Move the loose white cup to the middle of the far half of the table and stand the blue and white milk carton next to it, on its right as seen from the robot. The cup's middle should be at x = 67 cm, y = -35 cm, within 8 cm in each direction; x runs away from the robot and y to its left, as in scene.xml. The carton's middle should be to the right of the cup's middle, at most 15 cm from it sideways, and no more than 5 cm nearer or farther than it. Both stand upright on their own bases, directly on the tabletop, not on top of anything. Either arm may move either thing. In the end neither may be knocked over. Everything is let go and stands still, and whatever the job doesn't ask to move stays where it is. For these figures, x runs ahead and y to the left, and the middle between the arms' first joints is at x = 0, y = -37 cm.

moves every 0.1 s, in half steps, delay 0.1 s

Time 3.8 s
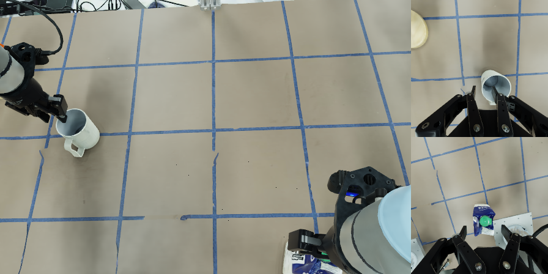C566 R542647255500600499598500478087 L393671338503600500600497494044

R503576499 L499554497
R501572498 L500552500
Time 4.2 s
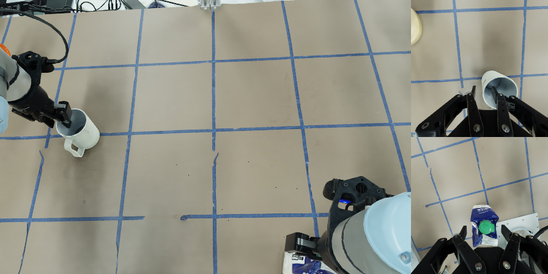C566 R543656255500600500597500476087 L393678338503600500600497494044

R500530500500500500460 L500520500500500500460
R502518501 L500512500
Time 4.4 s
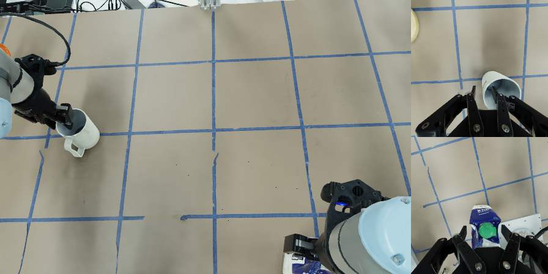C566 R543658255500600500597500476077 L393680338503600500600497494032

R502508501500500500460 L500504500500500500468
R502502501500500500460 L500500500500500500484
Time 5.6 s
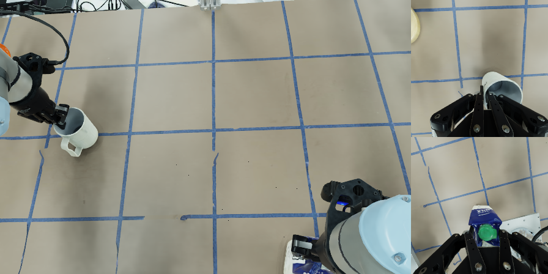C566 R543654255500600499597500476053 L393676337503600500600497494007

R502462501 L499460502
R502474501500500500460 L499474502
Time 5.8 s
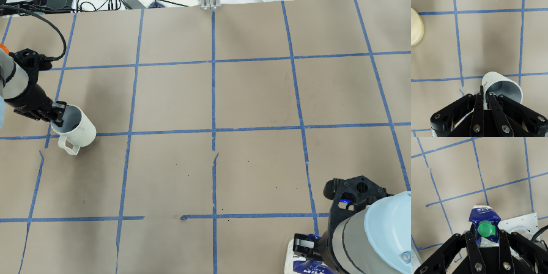C566 R543651255500600500597500476046 L393673337503600500600497494007

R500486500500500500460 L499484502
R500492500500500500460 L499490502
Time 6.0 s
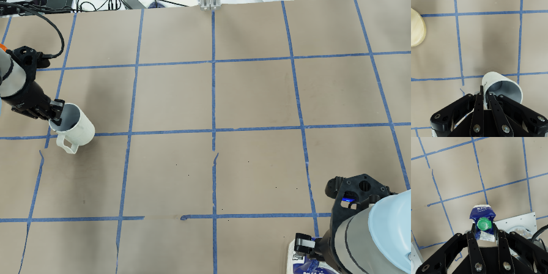C566 R543650255500600500597500476045 L393671337503600500600497494007

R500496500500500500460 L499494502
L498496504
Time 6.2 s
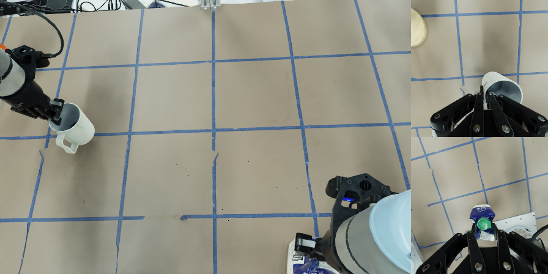C566 R543650255500600500597500476044 L393671337503600500600497494007

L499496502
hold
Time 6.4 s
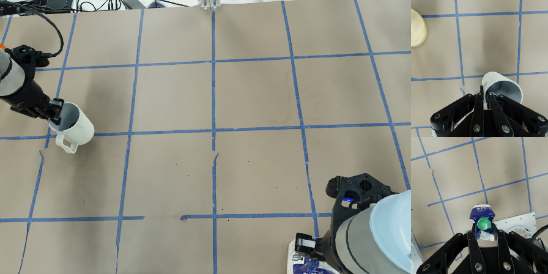C566 R543650255500600500597500476043 L393671338503600500600497494007

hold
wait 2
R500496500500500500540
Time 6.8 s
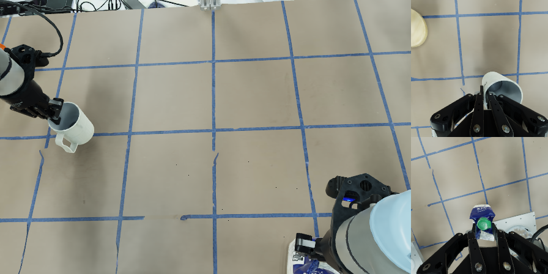C566 R543650254500600499597500476043 L393671338503600500600497494007

R501496503500500500540
R502496501500500500540
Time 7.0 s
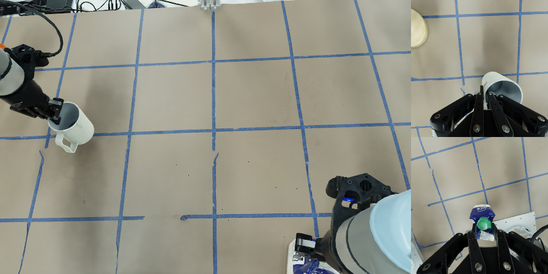C566 R543650254500600499597500476043 L393671338503600500600497494007

R500498500500500500540
R500500500500500500540
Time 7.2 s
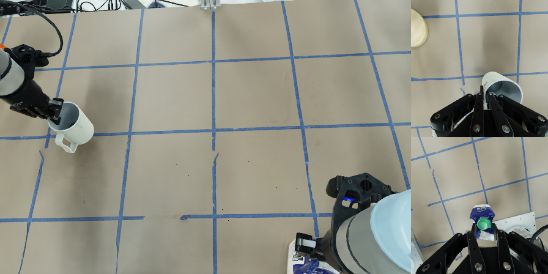C566 R543649254500600499597500477061 L393671338503600500600497494007

R500500500500500500526
R500500500502500501510
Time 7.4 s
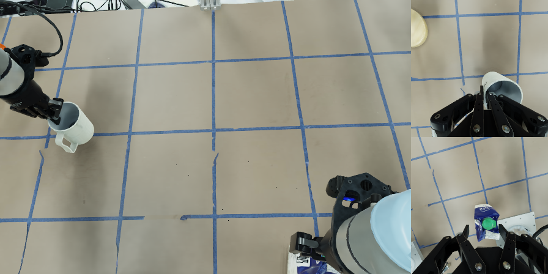C566 R543649254500600499597500477083 L393671338503600500600497494007

R500500500502500501505
hold
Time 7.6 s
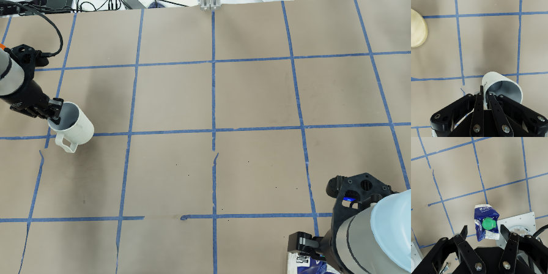C566 R543649254500600500597500477086 L393671338503600500600497494007

hold
hold
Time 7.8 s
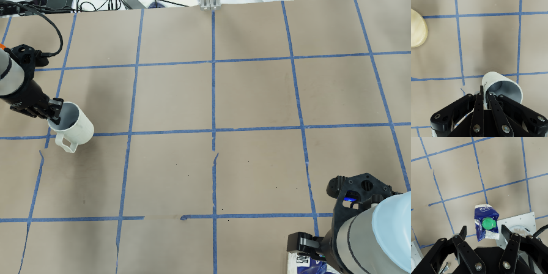C566 R543649254500600500597500477087 L393670338503600500600497494007

hold
hold
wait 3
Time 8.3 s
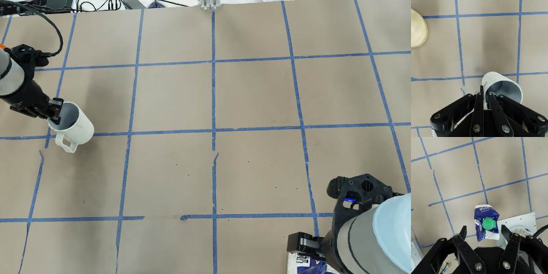C566 R543649254500600500597500477087 L393670338503600500600497494007

R505508498498498499500
R511516497498494499500
R514528494498492499500
R515534492500490500500
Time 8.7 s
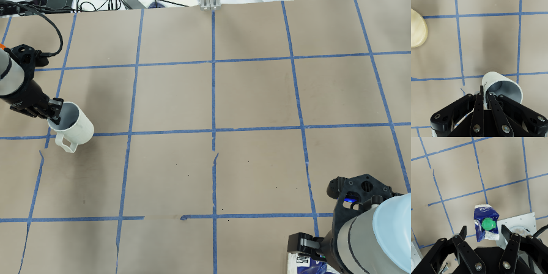C566 R543651254500600500598500478087 L393670338503600500600497494007

R512540495500492500500
R509542496500494500500
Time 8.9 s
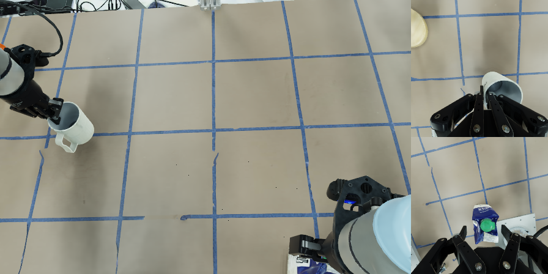C566 R544653254500600500598500480087 L393670338503600500600497494007

R505540498
R503538499
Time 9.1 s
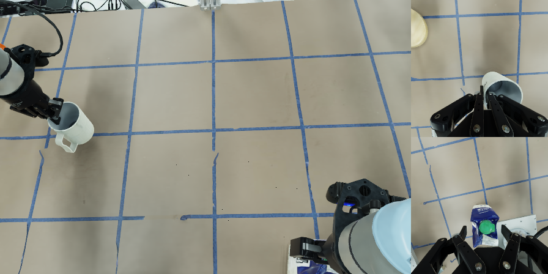C566 R545655254500600500598500481087 L393670338503600500600497494007

R503530499500498500460
R500524500500500500460
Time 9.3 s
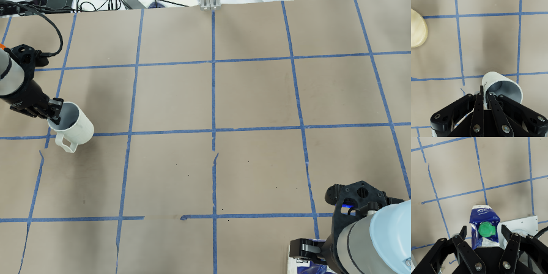C566 R545657254500600500598500481087 L393670338503600500600497494007

R500516500500500500460
R500508500
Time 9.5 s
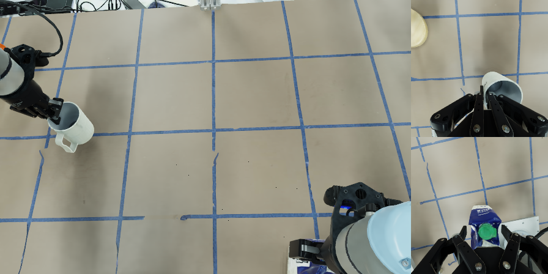C566 R545659254500600500598500481077 L393670338503600500600497494007

R500504500500500500460
R500500500500500500460
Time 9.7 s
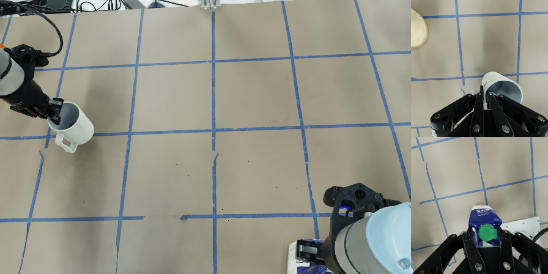C566 R545659254500600500598500481054 L393670338503600500600497494007

R501498498500500500460
R501498498500500500460
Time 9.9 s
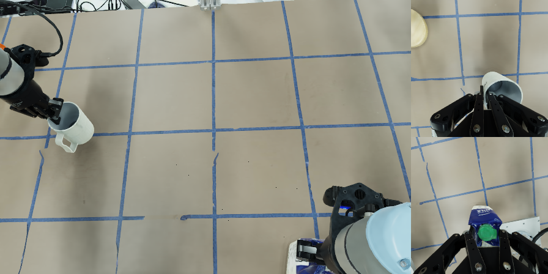C566 R545659254500600500598500481053 L393670338503600500600497494007

R501496498500500500460
R501496498
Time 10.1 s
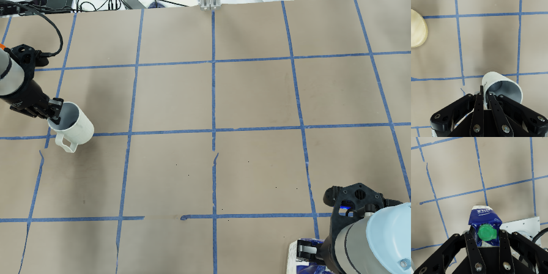C566 R545659254500600500598500481053 L393670338503600500600497494007

R500488500
R500478500
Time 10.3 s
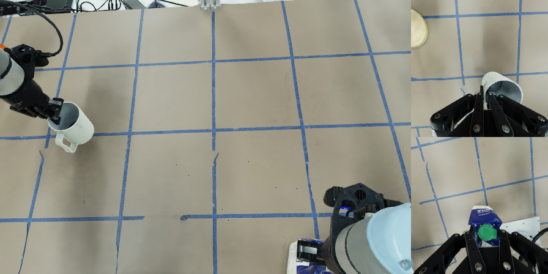C566 R545659253500600500598500481053 L393670338503600500600497494007

R499460502
R499446502
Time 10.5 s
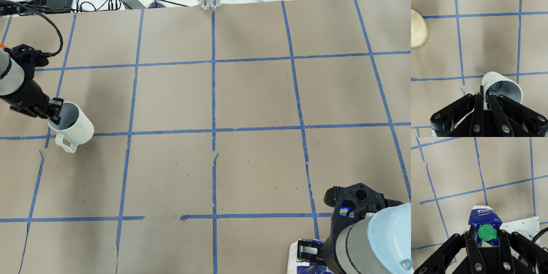C566 R545658253500600500598500481053 L393670338503600500600497494007

R500444500
R500448500
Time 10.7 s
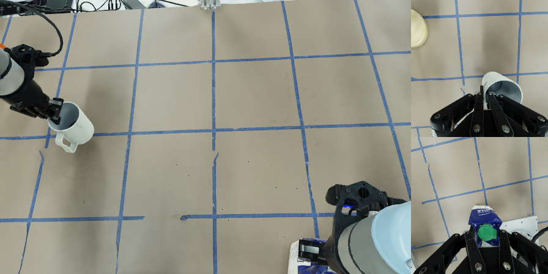C566 R545654254500600500598500481053 L393670338503600500600497494007

R500462500
R500474500
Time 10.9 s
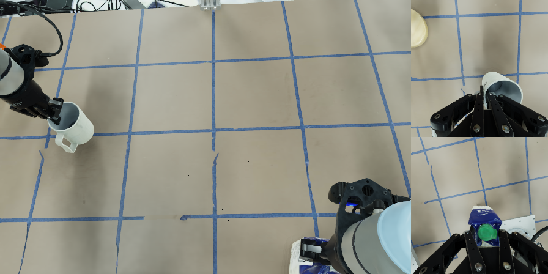C566 R545652253500600500598500481052 L393670338503600500600497494007

R500484500
R500490500
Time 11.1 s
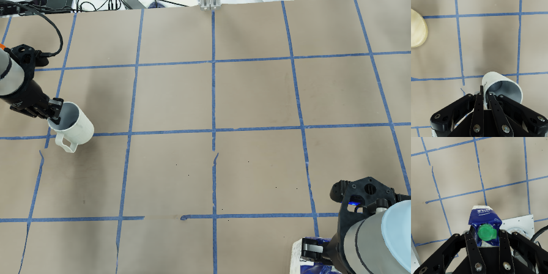C566 R545650253500600500598500481052 L393670338503600500600497494007

R500494500
R499496502
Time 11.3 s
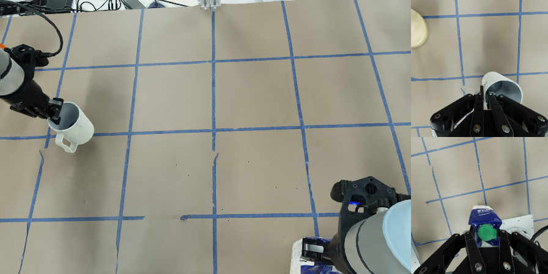C566 R545650253500600500598500481052 L393670338503600500600497494007

hold
hold
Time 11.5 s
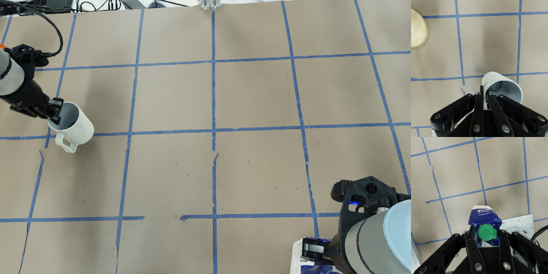C566 R545650253500600500598500481052 L393671338503600500600497494007

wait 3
R494496520 L519498508
R491492538 L537494515
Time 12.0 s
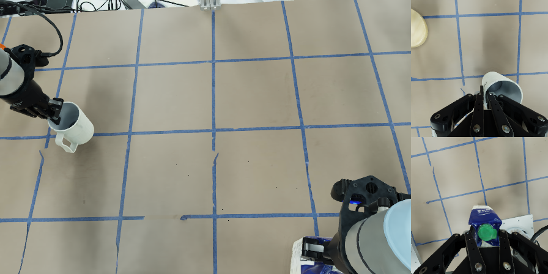C566 R545650254500600500598500481052 L393671338503600500600497494007

R479486586 L581486534
R469482626 L622480552
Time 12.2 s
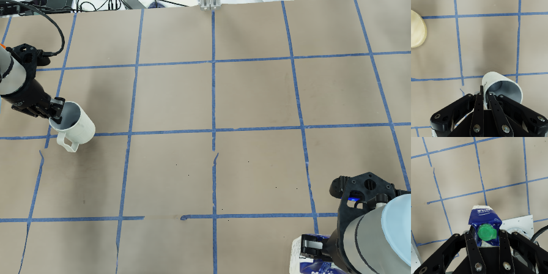C566 R544649257500600500598500481052 L396670339503600500600497494007

R460480667 L660480565
R453482695 L687480575
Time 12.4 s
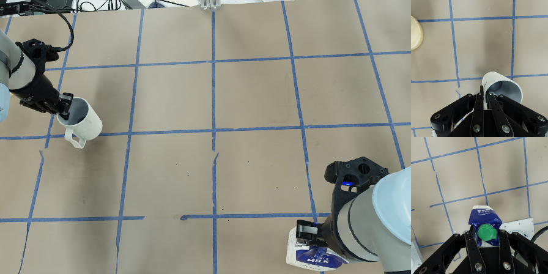C566 R542648265500600500598500481052 L403669342503600500600497494007

R448486712 L702484581
R446492723 L712488584
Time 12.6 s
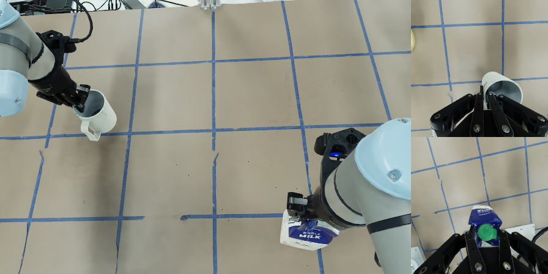C566 R539646277500600500598500481052 L415668347503600500600497494007

R444498727 L715492586
R444500728 L720496586
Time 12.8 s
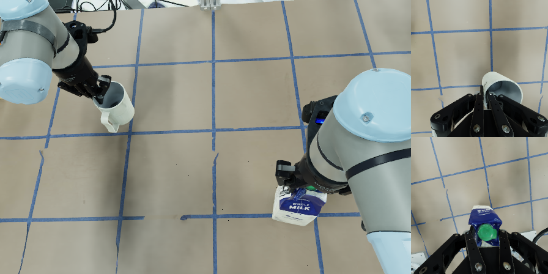C566 R536645290500600500598500481052 L427667352503600500600497494007

R444502728 L720502586
R445504729 L720508586
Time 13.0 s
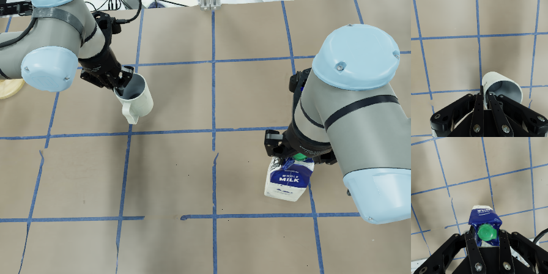C566 R533645304500600500598500481052 L440667358503600500600497494007

R445504729 L712520582
R445504729 L704532580
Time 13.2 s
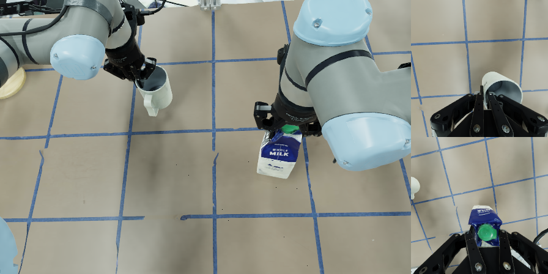C566 R529645318499600500598501481052 L453667363503600500600497494007

R446508728 L669536566
R444512727 L638538551
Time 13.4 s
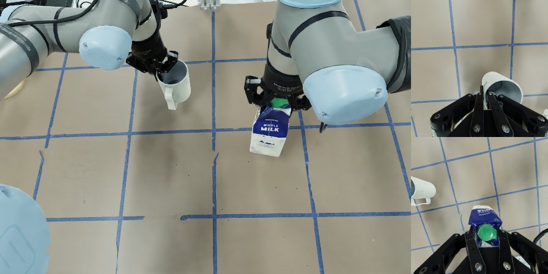C566 R526645332499600500598501481052 L465669368503600500600497494007

R446524719 L591530533
R448534711 L558520520
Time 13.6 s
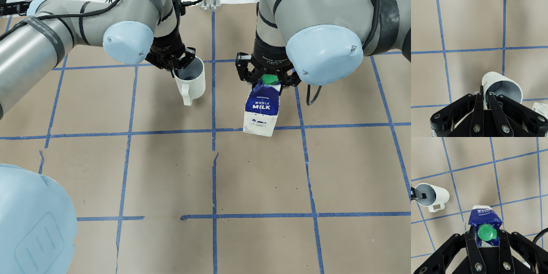C566 R522646346499600500598501481052 L473672371503600500600497494007

R459540673 L531512510
R467542639 L515506506
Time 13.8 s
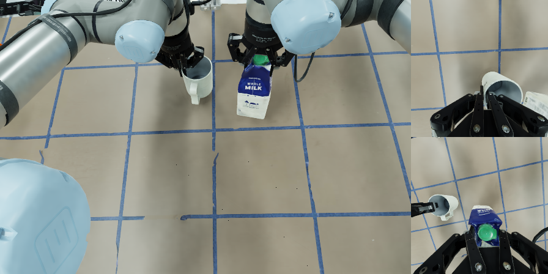C566 R519648358499600500598501481052 L476673372503600500600497494007

R479532591 L508502502
R489522555 L504500502
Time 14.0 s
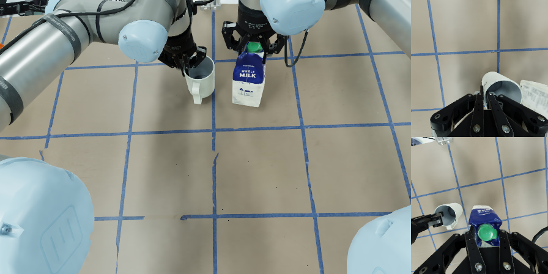C566 R517651366499600500598501481052 L476673372503600500600497494007

R494512528
R498506512
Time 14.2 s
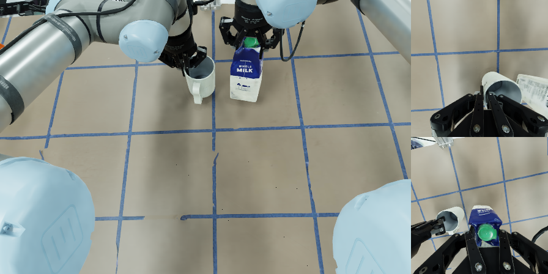C566 R517652369499600500598501481052 L476673372503600500600497494007

R500504504
hold
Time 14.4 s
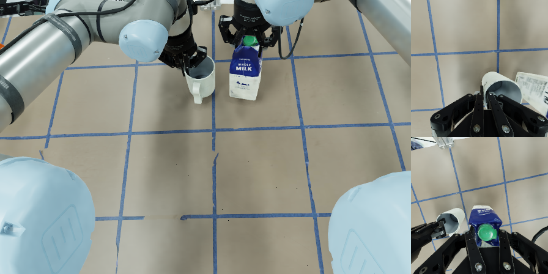C566 R516652370500600500598500481052 L477673372503600500600497494007

R502500496
R501498494
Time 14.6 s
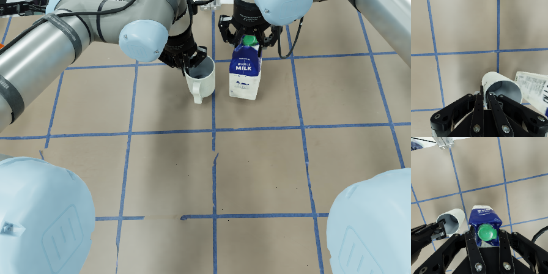C566 R516653371500600500598500481052 L477673372503600500600497494007

R502496492
R502496492
R502496492
R502496492
R502496492
R502496492
R502504492 L500508500
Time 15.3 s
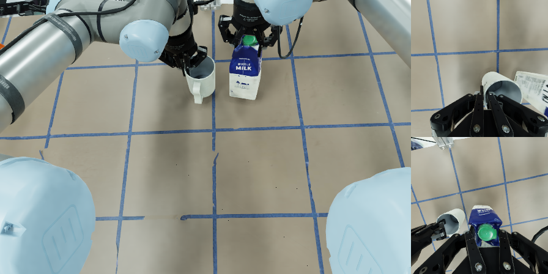C566 R516653370500600500598500481052 L477673372503600500600497494007

R502512496 L500516500
R501522498 L500526500
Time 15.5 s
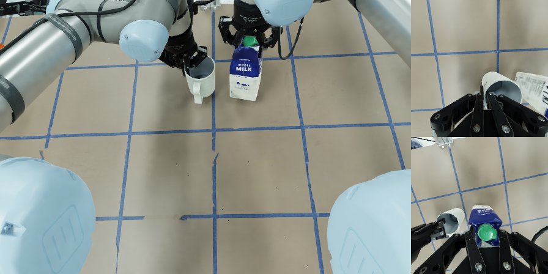C566 R517653370500600500598500481052 L477673372503600500600497494007

R500530500 L501534498
R499530502 L501534498
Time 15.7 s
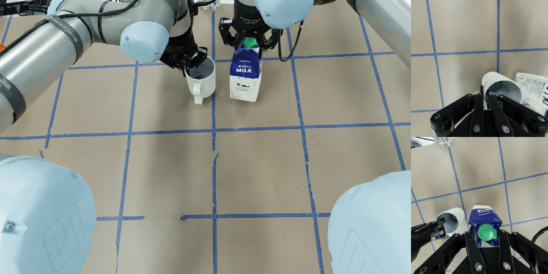C566 R517654369500600500598500481052 L477675372503600500600497494007

R501530503 L501532498
R501526503 L501524498
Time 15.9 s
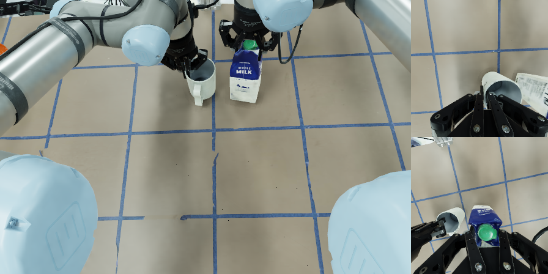C566 R517655369500600500598500481052 L477677372503600500600497494007

R501524503 L499518497
R501518503498500499535 L498514499500500500537
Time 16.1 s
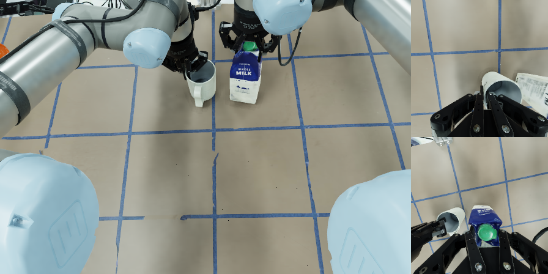C566 R517657369500600500598500481052 L477678372503600500600497494007

R501514503498500499535 L498510499500500500537
R501510503498500499535 L500508500498502499537
